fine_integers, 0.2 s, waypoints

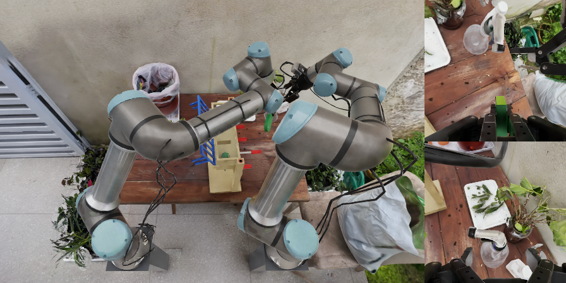R 639 -355 194, 23 44 -87, 93 -35 6, 80. L 524 -280 201, -17 -32 -93, -35 -86 37, 15. Camera -134 -17 1036, 52 0 -85, 0 -100 0
63911,-35534,19380,-23115,-16237,-6658,8032,52420,-28040,20131,27223,-5491,-1517,1540

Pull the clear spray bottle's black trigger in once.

64649,-33849,16232,-23079,-16209,-6612,3988,52465,-28084,20151,27156,-5527,-1528,1446
